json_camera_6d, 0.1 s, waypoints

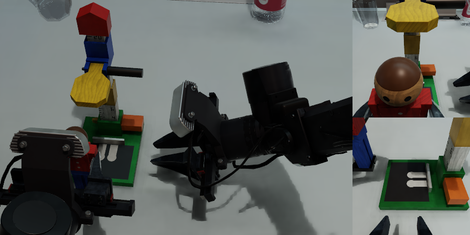R -21 52 706, -91 19 37, 10 -77 63, 26. L -126 54 618, 10 -59 80, 99 8 -7, 47. Camera 623, 0 -63 -77
{"right": {"position": [-0.021, 0.052, 0.706], "rotation": [-0.402, -0.611, -0.682, 0.096, -0.769, 0.633], "gripper": 0.026}, "left": {"position": [-0.126, 0.054, 0.618], "rotation": [0.023, -0.806, -0.591, 0.995, 0.078, -0.068], "gripper": 0.047}}

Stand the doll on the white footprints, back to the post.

{"right": {"position": [-0.021, 0.051, 0.706], "rotation": [-0.415, -0.609, -0.676, 0.097, -0.768, 0.633], "gripper": 0.027}, "left": {"position": [-0.116, 0.053, 0.632], "rotation": [0.021, -0.807, -0.591, 0.996, 0.066, -0.055], "gripper": 0.003}}
